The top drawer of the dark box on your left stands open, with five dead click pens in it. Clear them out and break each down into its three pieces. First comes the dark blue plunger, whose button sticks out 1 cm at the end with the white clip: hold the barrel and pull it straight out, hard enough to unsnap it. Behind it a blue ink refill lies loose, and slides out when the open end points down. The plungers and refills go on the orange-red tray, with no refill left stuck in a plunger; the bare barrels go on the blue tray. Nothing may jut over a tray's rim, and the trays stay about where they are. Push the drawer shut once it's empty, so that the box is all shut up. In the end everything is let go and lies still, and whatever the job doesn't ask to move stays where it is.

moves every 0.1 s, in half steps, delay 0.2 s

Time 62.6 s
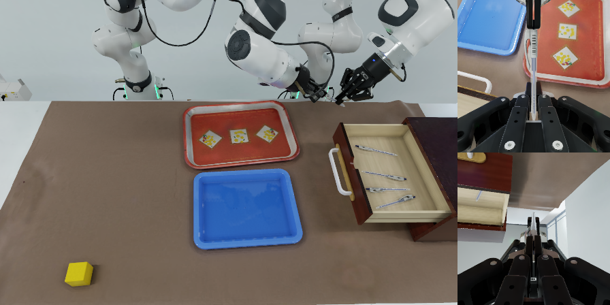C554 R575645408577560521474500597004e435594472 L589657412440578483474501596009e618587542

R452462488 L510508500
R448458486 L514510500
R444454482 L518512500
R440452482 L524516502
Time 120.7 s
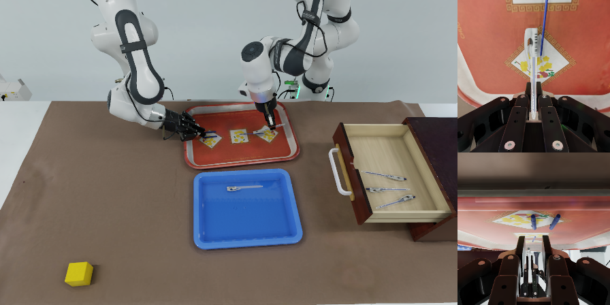C554 R481708423582556509489500599020e409580491 L547704427535594499491504599009e586583511

R484464500 L456492500518494478491
R466442500 L464500506522492472491
R448418500 L466504514520494462491
R452420506 L470508520516498470491
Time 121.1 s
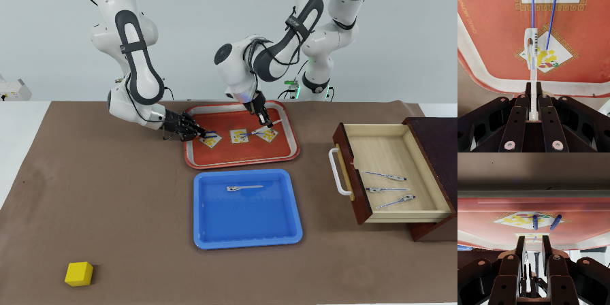C554 R480708422582556508490500599020e409580491 L543699425552585499491507599009e595585485

R448410512 L474502520512500474491
R444408522 L486490516508502476491
R452426528506498500500 L496484512506502482491
R446422530 L502482512504502488491
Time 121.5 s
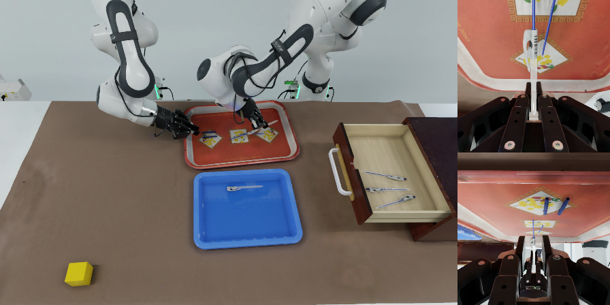C554 R475699418583556507490502599020e406579497 L540700425564577506488501599009e594595465

R442418532506498502500 L508484512504502492491
R450434534506498502500 L510486512504502492491
R446426532506498502500 L522478514504504496491
R442422534506498502500 L534472516
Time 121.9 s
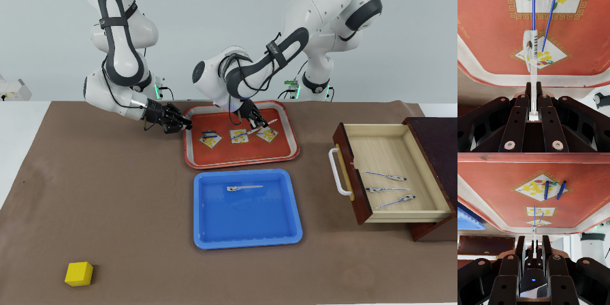C554 R469690417583556507490503599020e403578504 L539699425567574507488501599009e592597463

R452436534506498502500 L534472516502504498491
R464452532506498502500 L556462522502504502491
R478470532506498502500 L574452528502506506491
R486484534508496504500 L566458528502506506491
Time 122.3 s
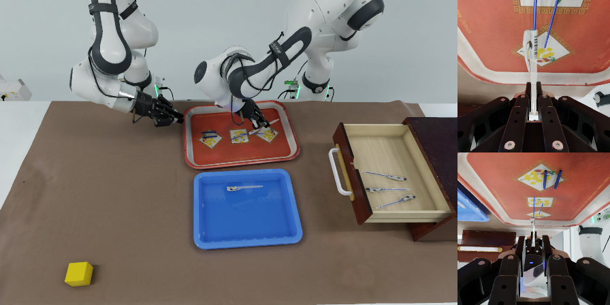C554 R463682417583555506491503600020e402578511 L541697424566574508487501599009e593596464

R486488534508496504500 L578456528498506504491
R486488534508496504500 L576460530498508502491
R488488534508496504500 L572464532498508500491
R488488532508498504500 L564472526496506496491
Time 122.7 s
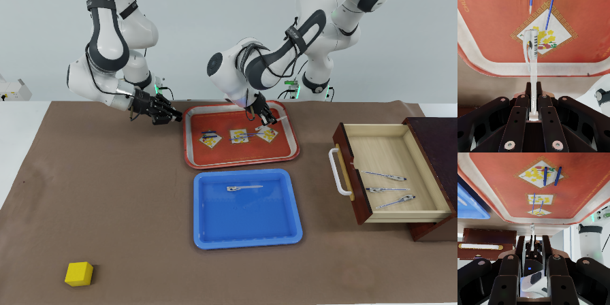C554 R462680417583555506491504599020e401578513 L547693425561579510486498599009e597589475

R488488532508498504500 L558476522494506494491
R488488532508498504500 L550480522494506496491
R488488532508498504500 L544484520
R488488532506496504500 L542484518
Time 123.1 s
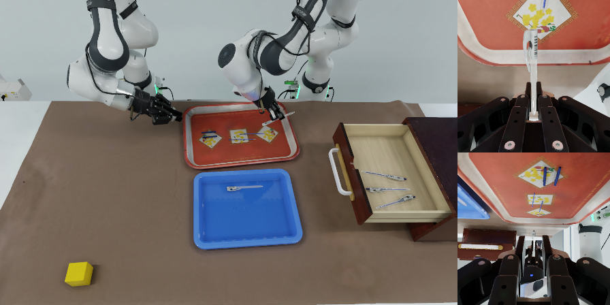C554 R462680417583555506491503600020e401578513 L554689426559580508488499599009e592583494

R488488532506496504500 L536484520498502500491
R488488532506496504500 L530486522
R488488532506496504500 L528488524500504504491
R488488532506496504500 L526488524
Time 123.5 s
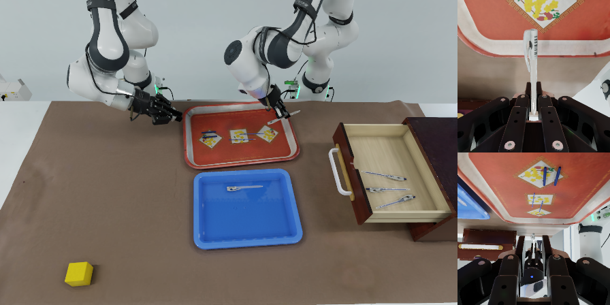C554 R462680417583555506491503600020e401578513 L558687426559580507488500599009e588582504

R488488532506496504500 L520490524
R488488528506498502500 L516490522
R490490520 L510492524
R492494514 L508496524
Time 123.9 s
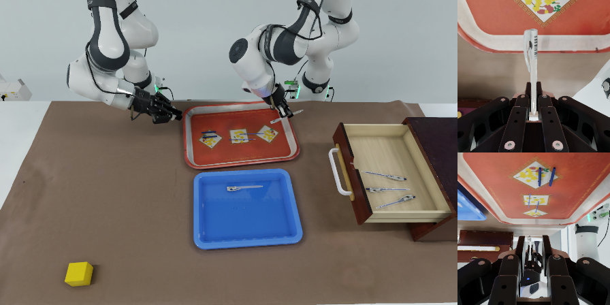C554 R462680419583556509489501599020e401578514 L561686426558581507488500599009e587582508

R494500512 L508496524
R494502510 L508496522
R496502508 L508496522
R496502508 L508496522
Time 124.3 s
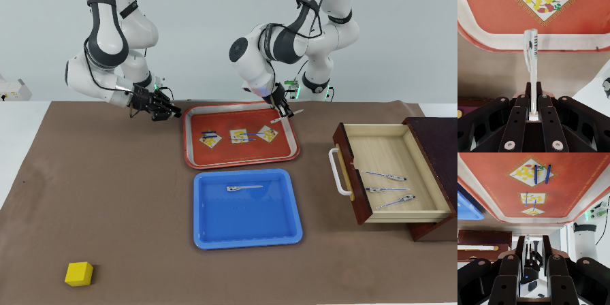C554 R461679420582556509489501599020e401578516 L561686426559581507488500599009e587582510

R496502508 L508496522
R496502508 L508496522
R496502508 L508494518
R496502506 L508488510
R496500506 L506486504494502498491
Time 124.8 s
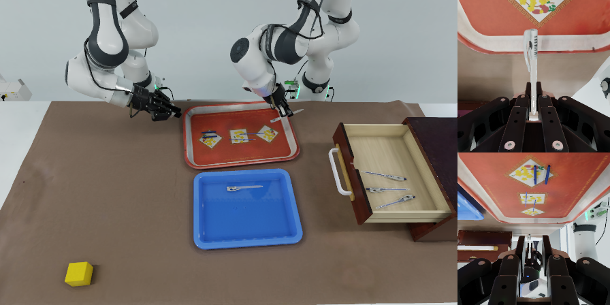C554 R461679420582556509489501599020e401578516 L561687428558581508488498599009e586582510

R496500504 L504486500494500498491
R498498504 L502488500
L500490498
L500492498
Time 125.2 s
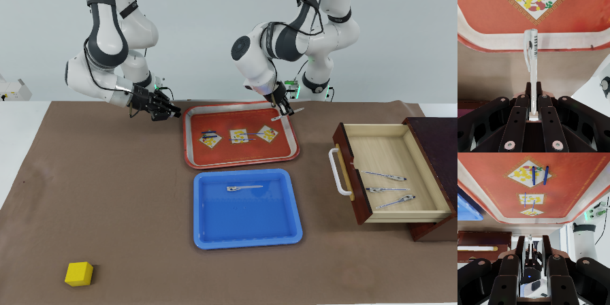C554 R461679421582556509489500599020e401578516 L562687429558581507489499599009e585583514

L500492498
L500492498
L500492500
L500492500
L500492500
L500492500
L500492500
L500494500
L500494500
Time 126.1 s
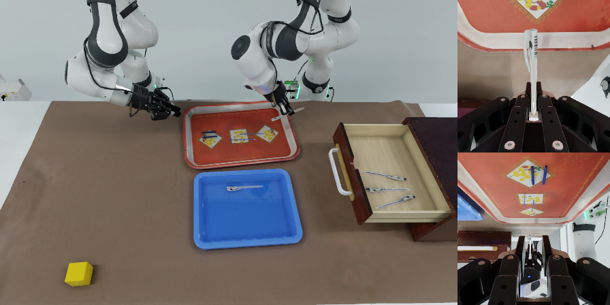C554 R461679421582556509489500599020e401578517 L562686429558581507489499599009e585583515

hold
hold
hold
hold
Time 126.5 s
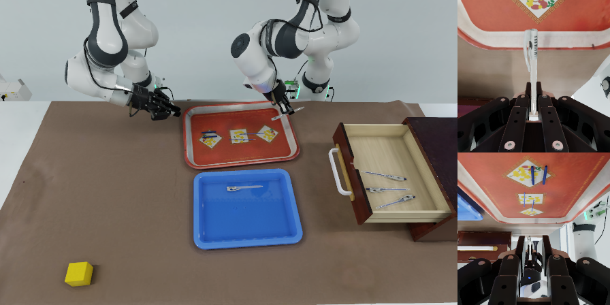C554 R461679421582556509489500599020e401578517 L562686429558581506489501599009e585583516

hold
L486506478500502506491
L472512454500502512491
L458516430500502518491
L451520412502502522491
L443526400504502524491
